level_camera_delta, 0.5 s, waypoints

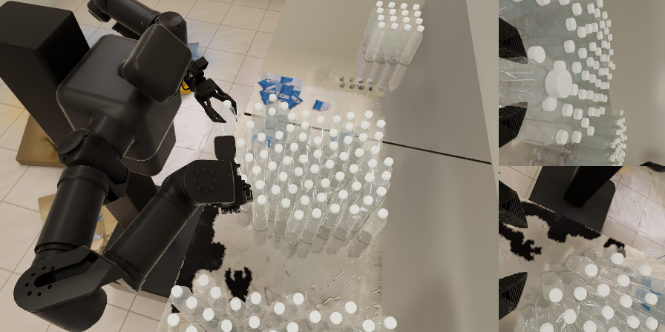R -53 820 428, -4 93 37, 99 0 10, 57. L -70 926 821, 67 34 -66, -71 0 -71, 50. Camera 1148, 0 84 55, 100 0 0

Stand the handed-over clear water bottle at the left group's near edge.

R500501499500502500501 L529542552500484500458
